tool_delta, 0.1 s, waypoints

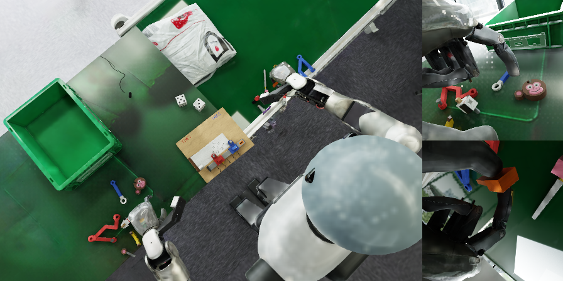R 296 1248 500, 16 98 12, -62 1 78, 11, tips 89 107 103, 39 131 130, 15 103 70, -4 109 76, -20 105 68. L -213 1089 -50, 1 97 24, 66 17 -73, 56, tips 98 -97 97, 41 -161 135, 15 -101 70, -3 -112 70, -17 -107 70. Camera 1236, -1 98 18, 100 1 0

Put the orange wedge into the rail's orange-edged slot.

R546494441497500486489t500499500i500500500 L501500500500500500504t500499500i500501500m500500500
